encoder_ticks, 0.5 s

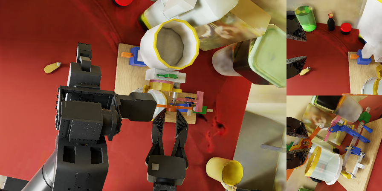R joints -24 -13 53 -130 118 -68 92, 433 6 198, 91 -2 -41, -17 89 -42, 24. L joints -12 9 -8 -123 -92 23 -99, 493 244 162, 52 3 -86, -84 -19 -51, 35. Camera 366 336 868, 12 -35 -93, 28 -89 37
1770,1895,2649,573,3392,1271,3099,24,1912,2152,1958,653,1002,2314,919,35

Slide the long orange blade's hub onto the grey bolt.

1764,1907,2628,580,3370,1252,3110,0,1912,2152,1958,653,1002,2314,919,35
